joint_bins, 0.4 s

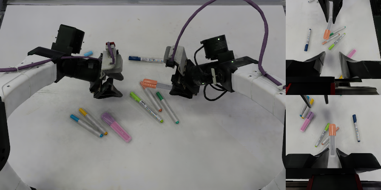R joints 18 104 65 -19 -42 -45, 352 -86 81, 15 76 -63, 97 -24 -5, 22. L joints -16 106 70 -28 57 59, 345 77 108, 0 -87 -50, -100 -1 2, 55. Camera 4 1 802, 41 1 -91, 1 -100 -1

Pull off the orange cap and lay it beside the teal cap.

135 141 149 107 121 110 0 115 132 128 148 121 109 152
